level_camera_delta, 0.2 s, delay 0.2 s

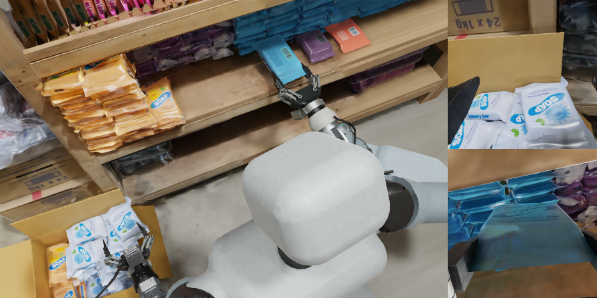R 171 826 663, -51 -18 84, -84 -11 -53, 86. L -304 1084 271, -54 18 82, 84 12 53, 101. Camera 1458, 0 90 44, 100 0 0

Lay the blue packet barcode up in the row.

R502519530498516487459 L521550493505493500500
